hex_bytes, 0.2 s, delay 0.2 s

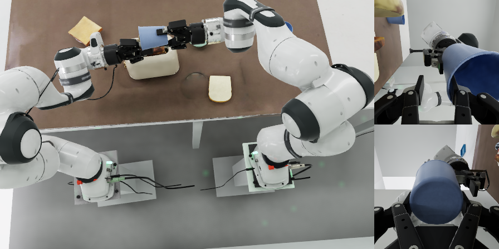R -111 832 557, -99 -2 -14, -2 100 0, 69. L -155 881 547, 99 -9 14, -9 -100 -1, 40. Camera 1145, -1 96 27, 100 1 0

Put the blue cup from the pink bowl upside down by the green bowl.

8018047FD800800800AC28048058018008008008AD
